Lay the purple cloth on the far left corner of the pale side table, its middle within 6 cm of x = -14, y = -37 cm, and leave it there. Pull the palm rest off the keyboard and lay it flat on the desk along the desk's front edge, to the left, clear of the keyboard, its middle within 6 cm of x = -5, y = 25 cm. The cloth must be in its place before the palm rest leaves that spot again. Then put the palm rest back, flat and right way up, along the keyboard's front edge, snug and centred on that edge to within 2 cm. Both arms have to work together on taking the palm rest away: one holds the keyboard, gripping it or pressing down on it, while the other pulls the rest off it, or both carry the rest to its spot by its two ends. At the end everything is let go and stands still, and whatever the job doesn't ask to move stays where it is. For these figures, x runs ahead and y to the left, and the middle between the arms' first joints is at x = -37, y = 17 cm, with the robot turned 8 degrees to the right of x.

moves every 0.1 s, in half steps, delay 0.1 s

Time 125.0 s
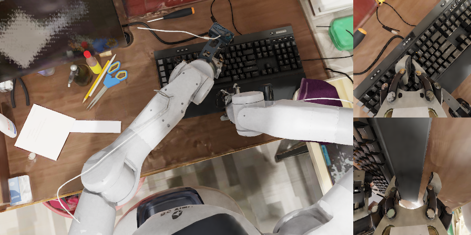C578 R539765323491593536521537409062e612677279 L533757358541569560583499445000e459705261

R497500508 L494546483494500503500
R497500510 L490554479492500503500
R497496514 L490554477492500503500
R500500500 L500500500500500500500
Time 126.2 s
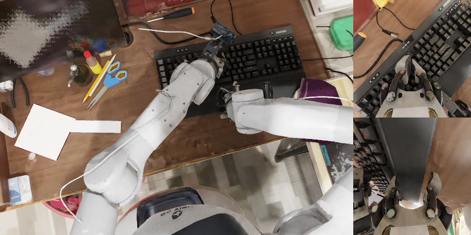C578 R538765324491593536521537409061e612677279 L535757359542567561583499444000e460705261

L494506499
L494506499
L492514497
R498500502 L491520493
L489528491
R498498502 L487534489
L485542485
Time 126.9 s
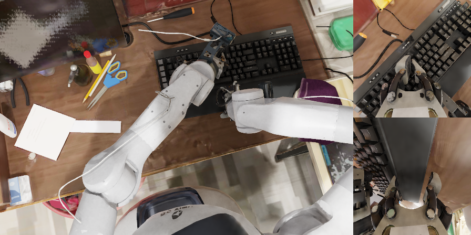C578 R539765324491593535521537409061e612676279 L535757359543565563583499444000e459706260

R498498504 L484548482
R497496510 L484548482494498503500
R497494516 L484548480492498503500
R496490522 L484548480491500505500
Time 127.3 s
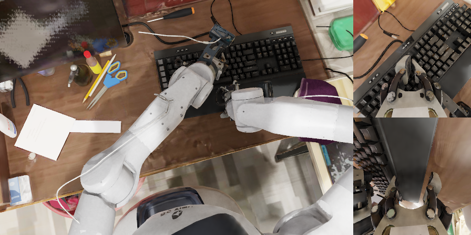C578 R538765324491594534521535409062e611676280 L535757359544563564583500444000e458708260

R496488526 L484548478489500505500
R495484532504502500495 L484548478489500505500
R495482536506502501494 L484548478489498505500
R494478540508502503495 L484550478489498507500e492502501
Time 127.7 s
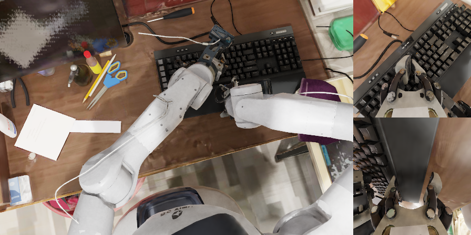C578 R538765325492595532522533408063e610676280 L535757358544562565583500444000e457708260

R492476543508502503505 L486550479489500507500e492500501
R494476542510502503500 L486550477489502507500
R494476542512502503500 L486550477489500507500
R494476540512504503500 L486550477487500507500
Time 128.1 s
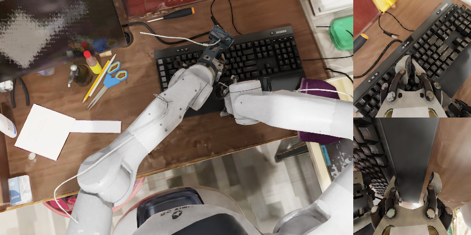C578 R538765326492595529523530408064e609675281 L535757358544562565583500444000e456708260

R494476540512504503500 L486550475487500505500
R498480524514504503500 L486550475487500505500
R499482510514504503500 L486550475487500507500
R499484508510502503500 L486550477487500507500
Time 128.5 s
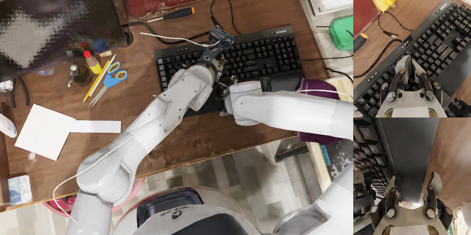C578 R538765326492595531522532408063e610676281 L535757358544562565583500444000e455708260

R500488500506502501500 L488544479487500507500
R501492494 L490538483487500507500
R499496488 L490534483489500505500
R501502484 L489532485489500505500
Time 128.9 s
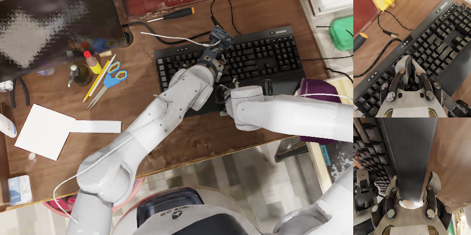C578 R538764325492593535521536409059e611676280 L535757357544563565583500444000e455707260

R501502490 L491532487489500505500e500494502
R501500494 L491528489491498505500
L491524491493500505500
L493520493494500503500
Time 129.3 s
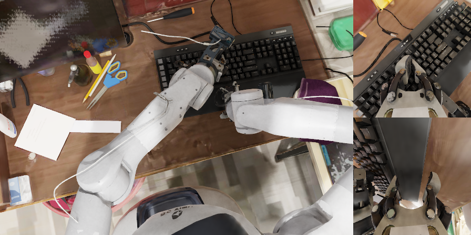C578 R538764324492593535521536409058e612676279 L535757357543564564583499444000e456706261

L494516495494500503500
L494514495494500503500
L494514495496500504500
L494514495
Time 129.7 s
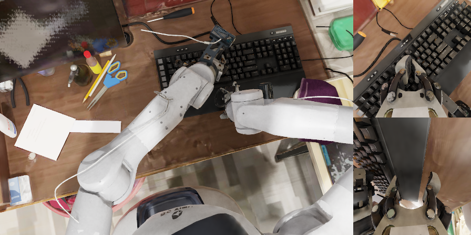C578 R538764323492593535521536409058e612676279 L535757357543565563583499444000e456705261

L494514495
L494514495
L494514495
L494514495
L494514495
L494514495
R501478490 L490486495
R504454480 L487458493
R505426470500498504514 L467436483
R507412465498498504500 L455424468
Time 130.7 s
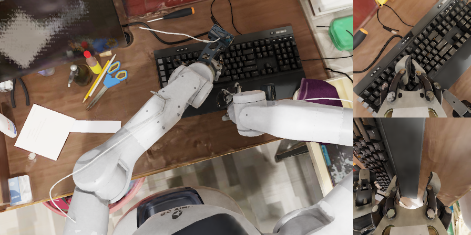C578 R540758320492594534521535409061e614675276 L532754355541568561583499444000e452705262

R511424471493500507531 L450438459
R512442477487500513524 L453450461
R518452480485502513514 L453458461
R511468491491502507500 L470472475
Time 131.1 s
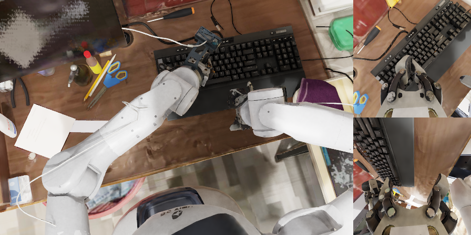C578 R542745313487596526519528406092e621674268 L521744347541567561583500444000e435705261

R513466491491502509533 L466476479502500498522
R518460480485500511532 L452476471502498498522
R522456484493500515521 L437474470502496498517e439514470
R513474495501500510505 L468482481e468514481
